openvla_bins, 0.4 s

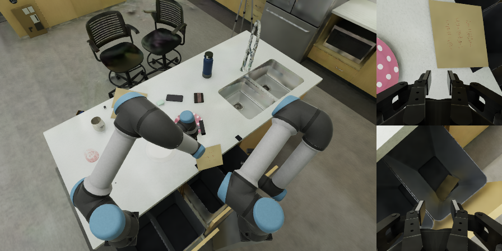R 390 262 1339, -3 33 94, 100 5 1, 40. L 47 100 1339, 19 51 84, 13 83 -54, 26. Camera 1338, 0 -55 -84

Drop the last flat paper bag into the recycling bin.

112 131 149 119 81 140 121 128 128 128 128 128 128 77
